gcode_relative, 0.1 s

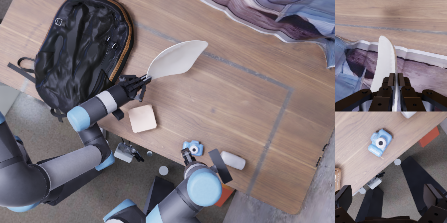R 331 -246 310, 0 0 -100, -64 -76 0, 85. L 546 24 184, 78 -46 -42, 37 88 -29, 4. Camera 419 -118 1252, 5 2 -100, 40 -92 0

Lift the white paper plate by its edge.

T2 G91 G1 X-0.5 Y3.8 Z2.7 A1.8 B-0.5 C-1.9 S0.0
